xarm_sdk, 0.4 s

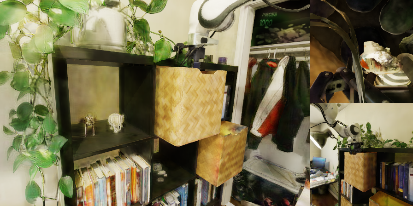R 547 100 609, 7 -5 -100, 68 -72 8, 77. Camera 78 695 646, 77 -61 -18, -61 -79 3
arm.set_servo_cartesian([546.7, 100.3, 609.2, 175.2, -1.1, 43.5])
arm.set_gripper_position(741)

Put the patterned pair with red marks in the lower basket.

arm.set_servo_cartesian([549.6, 100.4, 611.1, 175.3, -1.0, 43.7])
arm.set_gripper_position(737)
